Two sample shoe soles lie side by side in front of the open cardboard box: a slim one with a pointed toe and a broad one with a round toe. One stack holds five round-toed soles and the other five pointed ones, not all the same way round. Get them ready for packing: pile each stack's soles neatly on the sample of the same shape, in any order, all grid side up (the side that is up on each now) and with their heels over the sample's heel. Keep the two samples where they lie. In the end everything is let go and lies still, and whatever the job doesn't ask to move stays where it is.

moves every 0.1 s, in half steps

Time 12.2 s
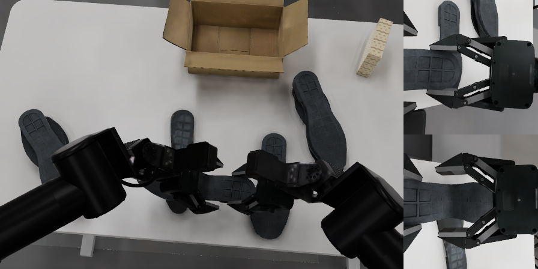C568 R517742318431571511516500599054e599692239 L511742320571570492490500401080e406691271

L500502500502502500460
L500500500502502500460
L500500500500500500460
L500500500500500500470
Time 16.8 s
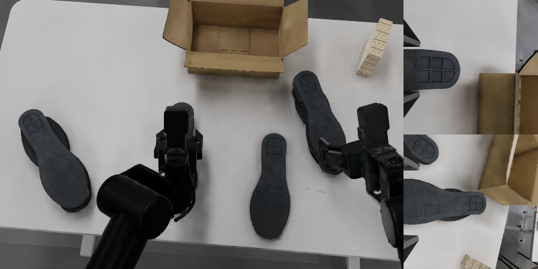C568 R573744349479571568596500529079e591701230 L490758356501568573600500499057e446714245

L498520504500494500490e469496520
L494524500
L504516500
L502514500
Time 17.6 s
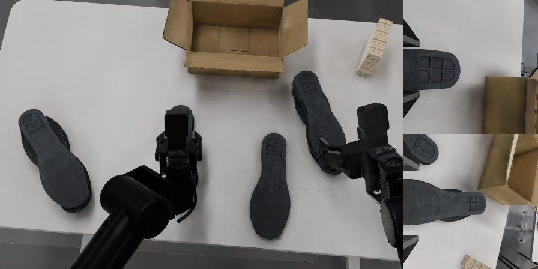C568 R573745349479571568596501529079e591701230 L489764357499568573600500501057e439713250

L502506498
Le477492517
Le473492522
L498502502502500502523
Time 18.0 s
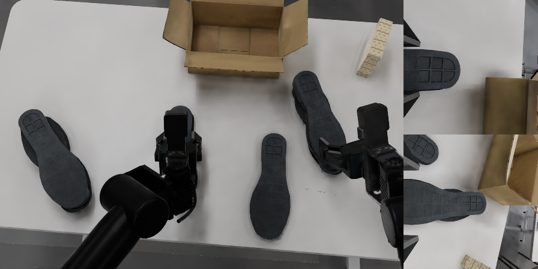C568 R573745349479571568596501529079e591701230 L489765357499568574600500501057e436712252

L504502500500500500523
L500504496498498498520
L498504498500500500506
L498502500
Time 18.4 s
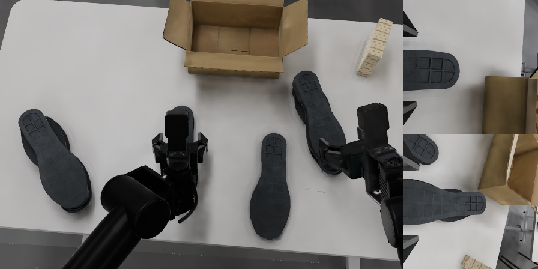C568 R573745349479571568596501529079e591701230 L489765357499568574600500501078e436712252

hold
hold
hold
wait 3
R495502516502498500500 L494470498500498500500
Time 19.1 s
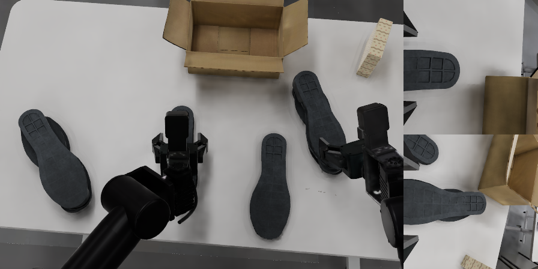C568 R573745349479571568596501529079e591701230 L489765357499568574600500501078e436712252

R492506531 L488442497500496500500
R492504527 L490446501
R488504537 L470466496500494500500e470496502
R485508551502498500500 L447472487498488500500e460496494
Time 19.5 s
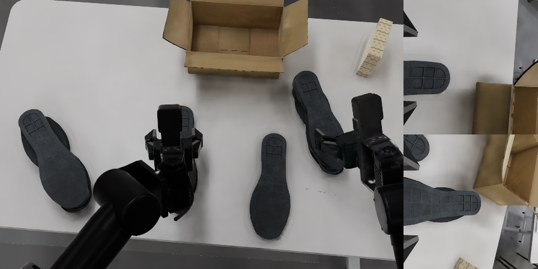C568 R571746354479570568595500530079e589701235 L486756356497568573600500504078e432712252

R482508561504496500500 L433474488500484500500
R484510561 L433480486500484498500
R482510561502496500500 L429488484498484500500
R482510561 L429486484498482500500
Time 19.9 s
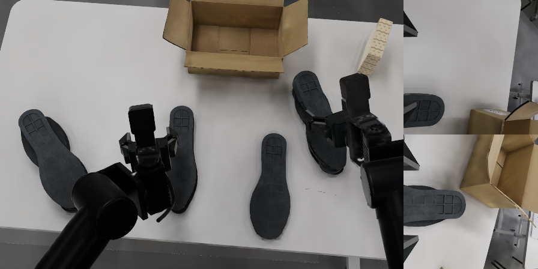C568 R567749368476569569595500532079e584697247 L471751353488569572599500517078e425711248

R487520557502498500500 L429486484498482500500
R485528551 L429488484500484500500e467496476
R492536529502498500500 L427488484500484500500e467496476
R497536514 L427488484500484500500
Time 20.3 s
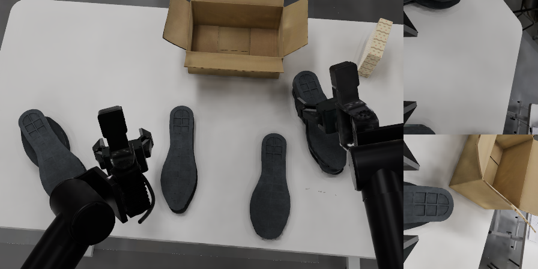C568 R564753376475567570594500534079e579694255 L458749350480569570596500527078e420711244

R504534502 L429486484500482498500
R500524500 L429486484498482500500
R500510500 L429486484498482500500
R500506500 L427486484500484500500
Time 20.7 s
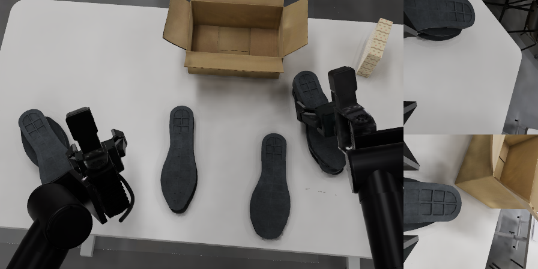C568 R565758376475568570594500533079e577694256 L443746347471570566592500540078e415711239

R498500500500500500460e510492503 L427486484500484500500
R498500500500500500460e512492501 L427486484500482500500e500504472
R506498500500500498460 L429486484500482500500e506506474
R502498500500500498470 L431488482498482498500
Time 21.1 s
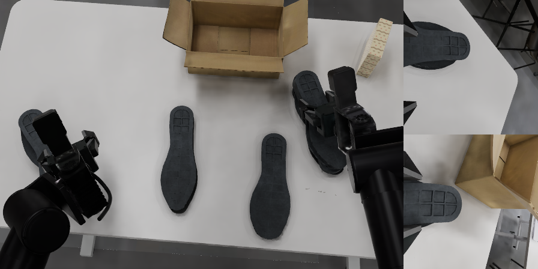C568 R565758376476568569594500533057e579693257 L430743344465570562587500549078e414711235

R500498500500500500470 L455492491500490498500
R498498500500500500470 L461492492500492500500
L459492488500490500500
L465492492500492500500e511506489
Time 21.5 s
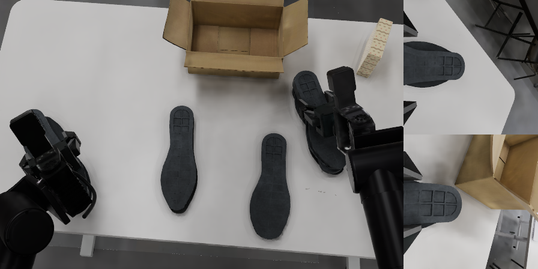C568 R565758376476568569594500533057e579693257 L421741342460570559583500556078e412710232

R502484500 L486498497e518508493
R500474502
R500470502
R502484500e516492499
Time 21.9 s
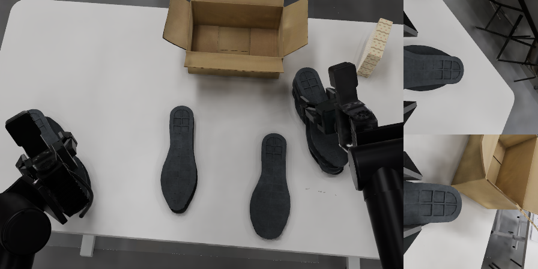C568 R564754376476568569594500533057e580693256 L420741342460571558582500557078e414711232

R502486500e516492499
R502488500
R498482502
R500482500 Le514506499
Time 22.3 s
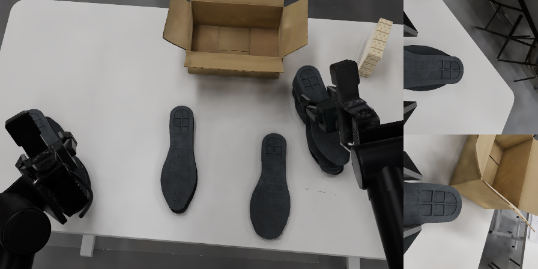C568 R564752376476568569594500533057e582692256 L420741342460571558582500557078e414711231

R502482500 Le514506499
R502486502
R500494500
hold
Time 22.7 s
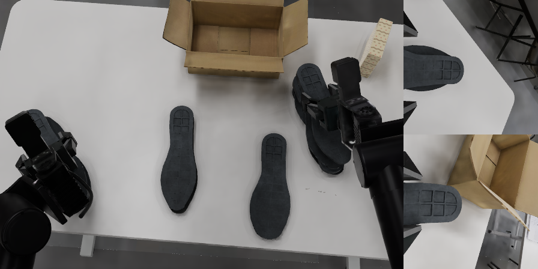C568 R564750376476568569594500533057e583692256 L420741342460571558582500557078e415712231

hold
hold
hold
hold
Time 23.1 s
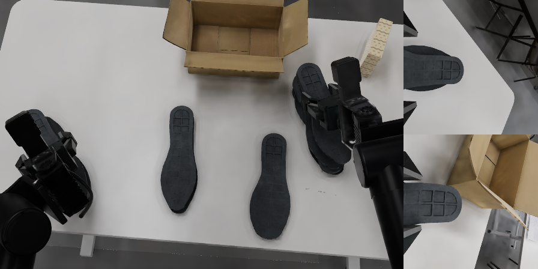C568 R565749376476568569594500533057e583692255 L420741342460571558582500557078e416712231

hold
R491498483
R480496465
R461498456
R449500457500502502490
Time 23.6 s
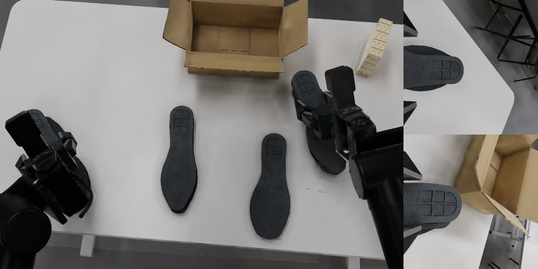C568 R560748370477568570595499532057e584695250 L420741342460571558582500557078e416712231

R438502468502506502490
R430504476502506502490
R423504481500506504490
R427504486500508504490
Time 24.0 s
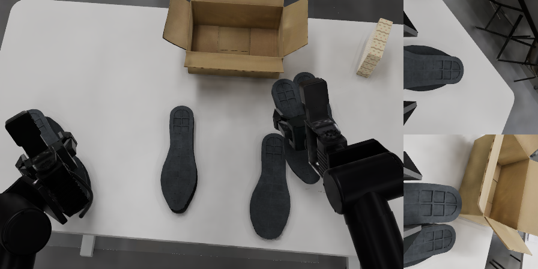C568 R548749365480567571596500527057e578701246 L420741342460571558582500557078e416712231

R427504488500508504490
R427504486500506504490
R427504486502506504490e468512496
R427504488502508502490e470510498
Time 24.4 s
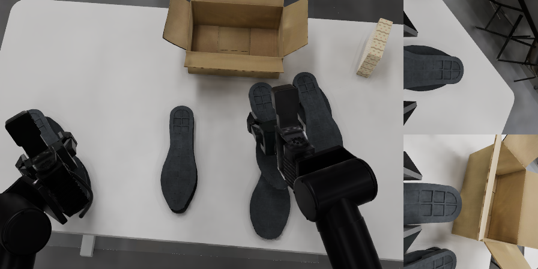C568 R534750363484566573598501521057e570704245 L420741342460571558582500557078e416712231

R427506488500506500490
R421504489500506502490
R425504486500508504490
R425506486500508504490e470504502
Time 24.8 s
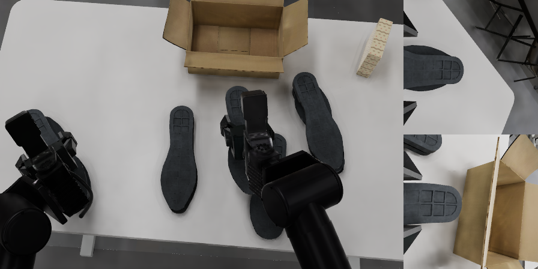C568 R522750362487566574599502516057e562706245 L420741342460571558582500557078e416712231

R427506486500508502490e476500505
R431506488502506500490
R425502488502506502490
R425506486500506502490
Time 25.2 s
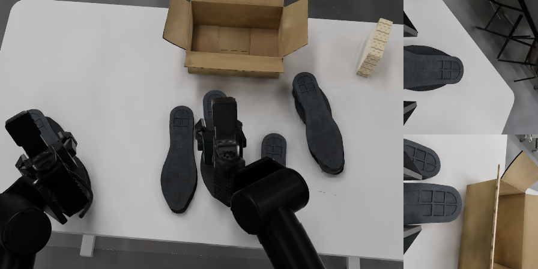C568 R507751359492565576600503508057e555706245 L420741342460571558582500557078e416712231

R425506486500506502490e485488523
R429506490502506500490
R460502496
R464508496502502498490
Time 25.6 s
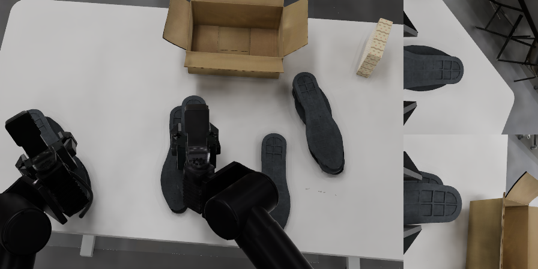C568 R496752357494565576600504504057e553704249 L420741342460571558582500557078e416712231

R462512496502504500490e500480532
R460516494502502498490
R480508499
R488512501
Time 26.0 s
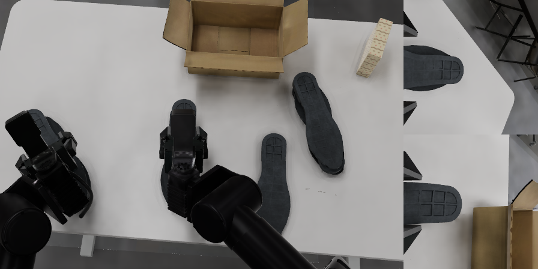C568 R491755356496564577600504502057e552701254 L420741342460571558582500557078e416712231

R490516501
R492518500
R492514500
R494508502
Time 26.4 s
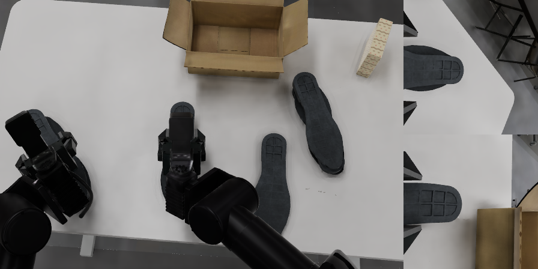C568 R490758356496564577600504502057e552700256 L420741342460571558582500557078e416712231

R496510500
R496510502
R496512500
R498506502
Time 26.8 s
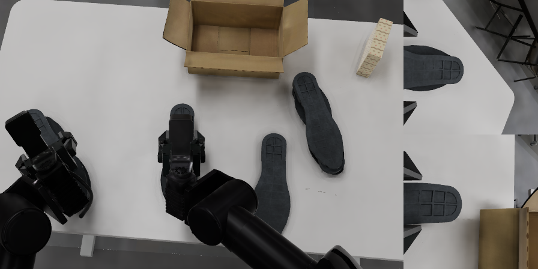C568 R489761356496564577600504502057e552699257 L420741342460571558582500557079e416712231

hold
R496500502500500502523
R496498502500500502523
R498498500500500500521
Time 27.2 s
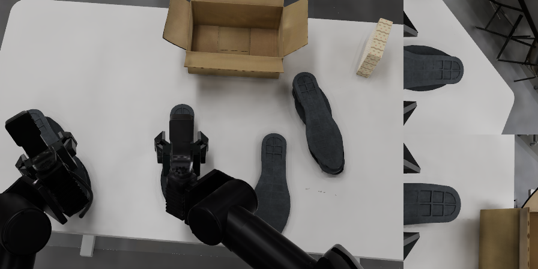C568 R489761356496564577600504502073e552699257 L420741342460571558582500557079e416712231

R498500498500500500506
hold
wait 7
R506470502
R510440501
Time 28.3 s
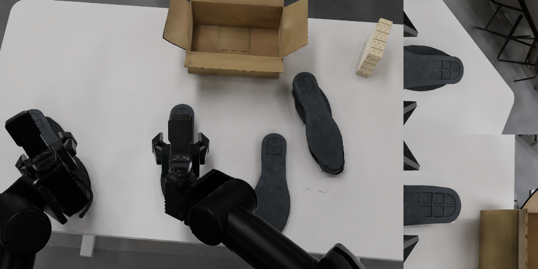C568 R489758355496565576600504502079e554698258 L420741342460571558582500557079e416712231

R535440510502498500500
R553458513500494498500
R569480514498494498500e569482510
R567484516500494500500
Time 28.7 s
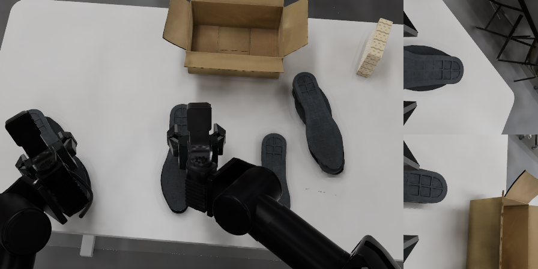C568 R499751357493565575600505505079e565696259 L420741342460571558582500557079e416712231

R571492514500494496500
R571496510500494496500
R571492514500494498500
R571494512498494498500
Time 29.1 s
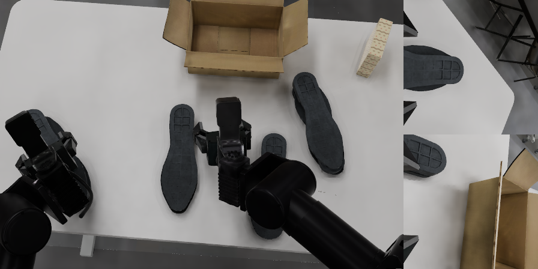C568 R512751359490566574599503511079e576693258 L420741342460571558582500557079e416712231

R571492514500494498500
R571492514500494498500
R571494512498494498500
R571492512498494498500
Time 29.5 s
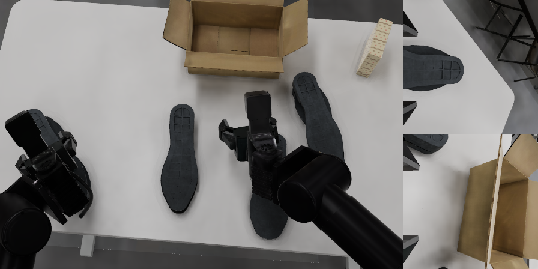C568 R524750360487567573599503515079e584689257 L420741342460571558582500557079e416712231

R573492514500494498500
R571492514500494498500
R573494514500494496500
R573494514500496496500
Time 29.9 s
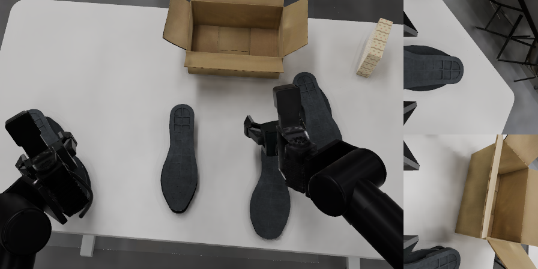C568 R538749363483568571598503521079e593685256 L420741342460571558582500557079e416712231

R575496512498496496500
R573496510498494496500
R575494512500494496500
R571496512500496496500e521488491
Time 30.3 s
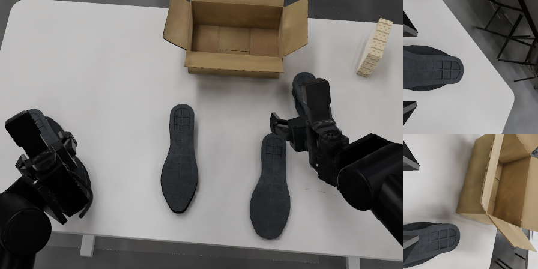C568 R550748364481569570597502525079e598681255 L420741342460571558582500557079e416712231

R549498507e510496493
R540498506498498500500
R538500504
R547496507500498496500
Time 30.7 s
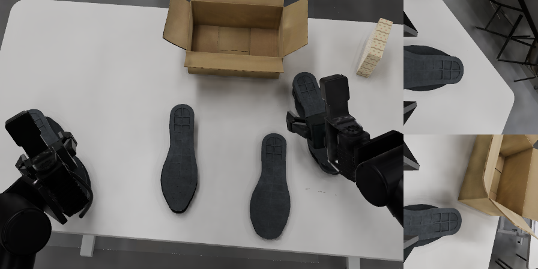C568 R559748365479570568596501528079e600679254 L420741342460571558582500557079e416712231

R532496506
R528498504
R526500504
R524498505500498498500
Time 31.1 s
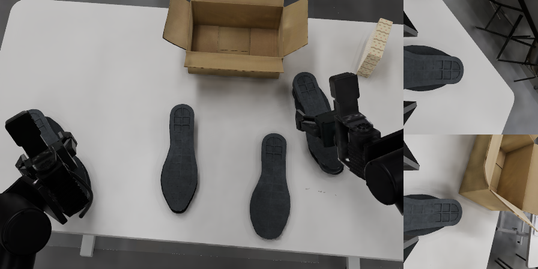C568 R563748366479570568596501528079e601678254 L420741342460571558582500557079e416712231

R520498503
R522498503
R520500503
R516498503
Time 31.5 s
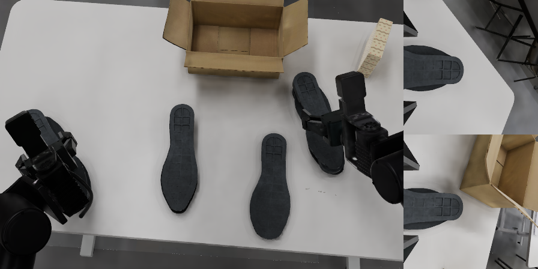C568 R566748366479570568596501530079e602677254 L420741342460571558582500557079e416712231

R510498503
R506498502
R506498502
R504498502
R504498502
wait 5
R497510518
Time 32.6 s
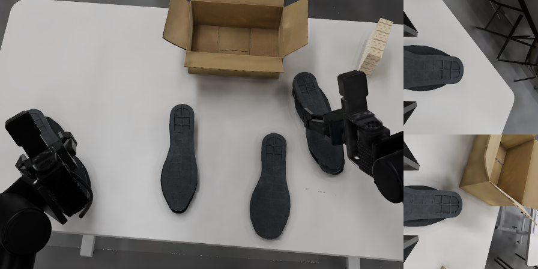C568 R567748367479570568596500529079e602677254 L420741342460571558582500557079e416712231

R492520537
R483532547
R485540549500498500500
R490546533
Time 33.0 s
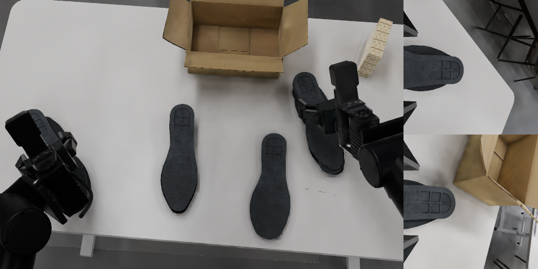C568 R565755376478570568595500530079e592679262 L420741342460571558582500557079e416712231

R497544516
R498538504
R496530498
R496518496
